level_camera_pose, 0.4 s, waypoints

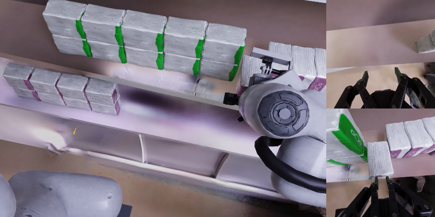R 217 678 409, 12 82 55, 98 0 -21, 30. L -493 642 585, 10 88 47, 98 -1 -20, 88. Camera 1046, 0 87 50, 100 0 0
R554670352512582555598500479030 L377661396510588547598499480088

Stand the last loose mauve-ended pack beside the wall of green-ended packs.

R556670361512582556598501479030
